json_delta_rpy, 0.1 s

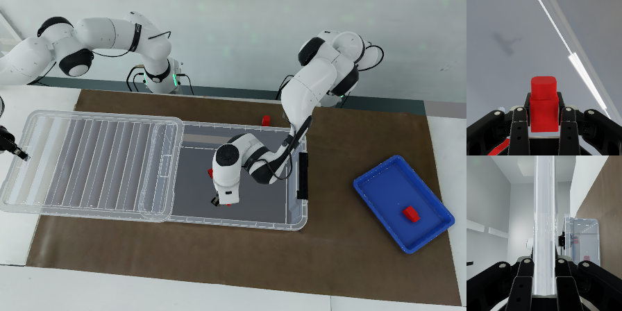R 573 -751 207, 47 87 11, 2 12 -99, 15. L 631 -31 74, 10 -4 -99, 83 -55 10, 31. Camera 979 30 1286, -40 -3 -92, -8 100 0

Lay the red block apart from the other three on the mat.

{"right": {"grip": 0.01}, "left": {"position": {"x": -0.1, "y": -0.1, "z": 2.4}, "rotation": {"roll": -0.1, "pitch": 0.2, "yaw": 0.2}, "grip": 0.00}}
